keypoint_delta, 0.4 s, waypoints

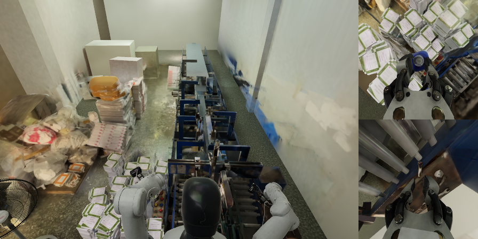R 638 1337 873, 0 94 34, 70 -24 67, 20. L -261 1070 816, -50 69 52, 71 0 70, 27. Camera 1634, 0 55 83, 100 0 0

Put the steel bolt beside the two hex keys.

R498536522505502492500506486 L500500500481500482520499520
